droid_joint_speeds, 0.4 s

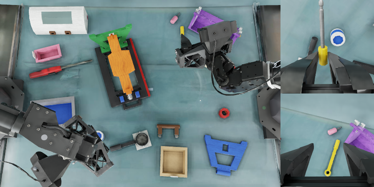R joints -5 1 48 90 -55 -47, 197 -148 136, 85 30 -44, 33 -94 -1, 47. L joints -22 6 21 3 61 120, -121 122 103, 5 -4 -100, 79 61 2, 13. Camera -155 2 783, 26 0 -97, 1 -100 0

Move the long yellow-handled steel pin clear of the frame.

[0.00, 0.00, 0.00, 0.00, 0.00, 0.00, 0.27, -0.22, 0.23, -0.23, -0.01, -0.02, 0.27, 1.00]
